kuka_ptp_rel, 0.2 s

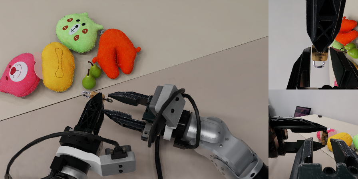R joints -16 -26 14 -13 24 14 26, 341 -19 124, 64 77 -1, 77 -64 3, 26. L joints -38 40 -55 -12 41 17 1, 352 -2 122, 76 -64 -2, -2 1 -100, 24. Camera 76 47 682, 44 -18 -88, -38 -93 0

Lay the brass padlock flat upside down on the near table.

R: PTP_REL {A1 4.49, A2 -3.01, A3 -2.32, A4 -3.85, A5 1.09, A6 -0.89, A7 1.44}
R: GRIP(31.4)
L: GRIP(0.0)
